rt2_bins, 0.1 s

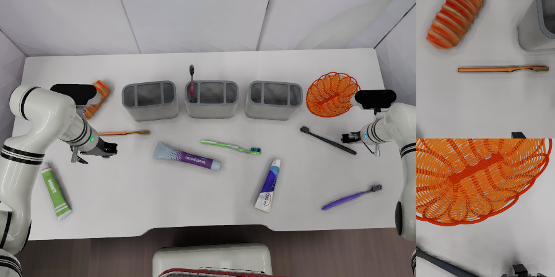R 411 -427 8, 17 -9 -98, -2 -100 8, 0. L 352 284 112, 0 0 -100, -2 -100 0, 0. Camera 151 21 877, 30 -1 -95, -2 -100 1

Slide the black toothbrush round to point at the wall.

0 127 129 129 128 128 128 255 128 128 128 128 128 128 255
